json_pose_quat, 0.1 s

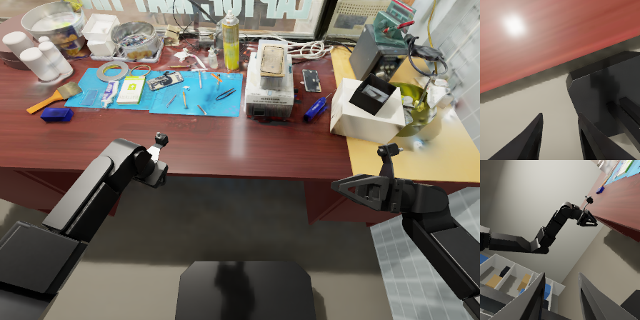R 392 -187 211, 11 99 6, 50 0 -87, 35. L 480 271 50, 9 -4 -100, -37 -93 1, 37. Base. Camera 218 24 630, 49 0 -87, 1 -100 0
{"right": {"position": [0.392, -0.187, 0.211], "rotation": [0.693, -0.671, -0.140, -0.224], "gripper": 0.035}, "left": {"position": [0.480, 0.271, 0.050], "rotation": [0.014, 0.981, -0.187, 0.048], "gripper": 0.037}, "base": [0.000, 0.000, 0.000]}

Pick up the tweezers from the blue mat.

{"right": {"rotation": [0.693, -0.671, -0.139, -0.225]}, "base": [0.010, 0.001, 0.000]}
